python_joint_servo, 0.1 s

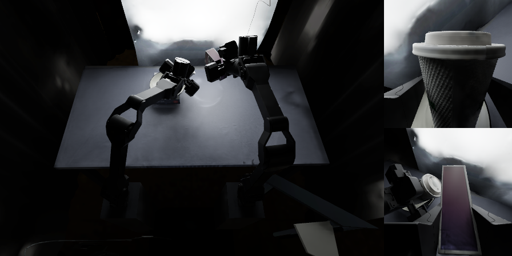R joints 7 92 88 -31 -18 -13, 458 -139 289, 73 40 -55, 48 -88 0, 27. L joints -29 120 89 -3 -18 23, 537 12 141, 84 -11 -53, -41 -77 -48, 73. Camera -182 -18 906, 49 -2 -87, -1 -100 2
right.servo_j([0.127, 1.613, 1.529, -0.537, -0.310, -0.219])
right.gripper.move(0.027)
left.servo_j([-0.509, 2.097, 1.553, -0.050, -0.317, 0.402])
left.gripper.move(0.073)

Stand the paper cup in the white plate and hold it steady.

right.gripper.move(0.017)
left.servo_j([-0.487, 2.109, 1.453, 0.192, -0.319, 0.325])
left.gripper.move(0.072)
